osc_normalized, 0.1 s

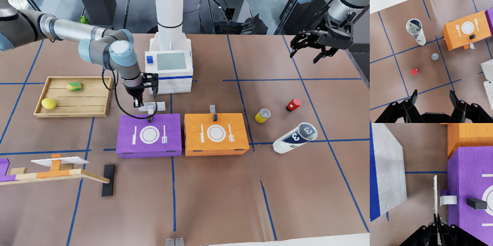R 410 -150 95, 0 0 -100, 100 0 0, 4. L 368 515 316, 0 0 -100, -36 -93 0, 87. Camera 850 -8 793, -43 7 -90, 7 100 5

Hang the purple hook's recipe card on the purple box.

[0.003, 0.001, 0.000, 0.000, 0.000, 0.000, 1.00, 0.000, 0.000, 0.000, 0.000, 0.000, 0.000, -1.00]
